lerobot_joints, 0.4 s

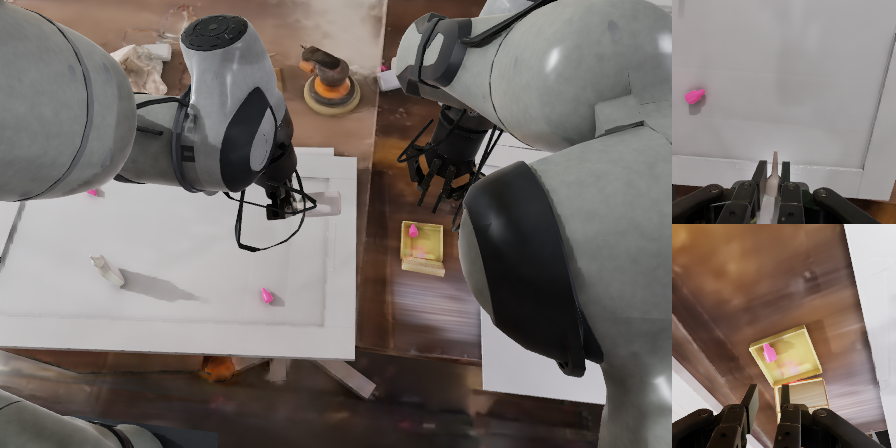R joints 54 26 -44 -119 32 115 12, 472 -133 99, -33 13 -93, -36 -93 0, 23. L joints -14 -4 -8 -149 -20 149 -104, 410 99 142, 3 -17 -98, 99 14 0, 15. Camera 2 11 865, 47 1 -88, 11 -99 4
{"right_j1.pos": 54.5, "right_j2.pos": 26.1, "right_j3.pos": -43.6, "right_j4.pos": -119.5, "right_j5.pos": 32.3, "right_j6.pos": 114.9, "right_j7.pos": 12.2, "right_grip.pos": 26, "left_j1.pos": -14.3, "left_j2.pos": -4.0, "left_j3.pos": -8.1, "left_j4.pos": -149.3, "left_j5.pos": -19.9, "left_j6.pos": 149.1, "left_j7.pos": -103.8, "left_grip.pos": 18}

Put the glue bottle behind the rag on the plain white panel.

{"right_j1.pos": 57.3, "right_j2.pos": 14.7, "right_j3.pos": -47.4, "right_j4.pos": -130.8, "right_j5.pos": 34.1, "right_j6.pos": 123.3, "right_j7.pos": 29.6, "right_grip.pos": 72, "left_j1.pos": -14.3, "left_j2.pos": -4.0, "left_j3.pos": -8.1, "left_j4.pos": -149.3, "left_j5.pos": -19.9, "left_j6.pos": 149.1, "left_j7.pos": -103.8, "left_grip.pos": 0}
